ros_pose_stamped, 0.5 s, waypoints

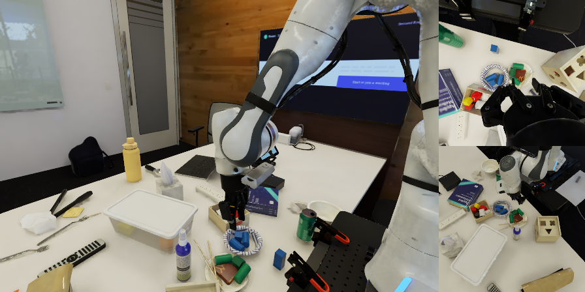R 395 93 202, -20 2 -98, -12 99 4, 52. Camera 92 549 642, 61 -72 -34, -76 -65 3
pose: {position: {x: 0.3949, y: 0.0930, z: 0.2019}, orientation: {x: 0.061, y: -0.993, z: -0.015, w: 0.098}}
gripper: {position: 0.0523}

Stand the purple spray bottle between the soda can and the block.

pose: {position: {x: 0.4449, y: 0.1524, z: 0.2391}, orientation: {x: 0.117, y: -0.991, z: 0.003, w: 0.068}}
gripper: {position: 0.0519}
